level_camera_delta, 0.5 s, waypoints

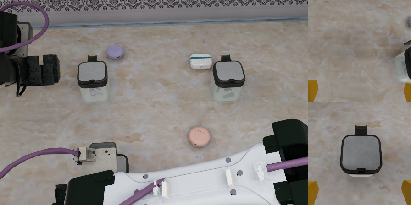R -88 566 253, -5 70 71, 100 -1 7, 93. L -283 552 531, -5 72 69, 100 0 6, 93. Camera 703, 0 78 62, 100 0 0

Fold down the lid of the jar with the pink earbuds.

R508485501498502500501 L500500500500500500500
